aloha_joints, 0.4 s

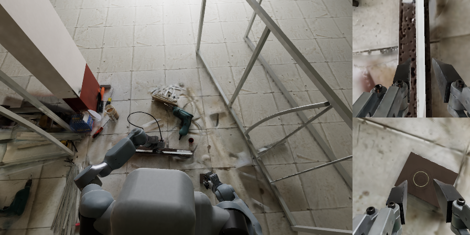R joints -95 50 13 107 20 -36 -3, 239 -229 66, 37 21 -91, 50 -87 0, 34. L joints 37 -60 20 -72 14 15 59, 419 75 72, 0 -45 -89, -100 2 0, 27. Camera 22 -42 1428, 44 3 -90, 5 -100 0
[0.654, -1.046, 0.342, -1.248, 0.244, 0.267, 1.032, 0.26, -1.662, 0.867, 0.220, 1.860, 0.343, -0.622, -0.060, 0.33]

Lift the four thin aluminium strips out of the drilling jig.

[0.656, -1.076, 0.349, -1.176, 0.253, 0.224, 1.005, 0.25, -1.606, 0.871, 0.169, 1.795, 0.356, -0.596, -0.051, 0.33]
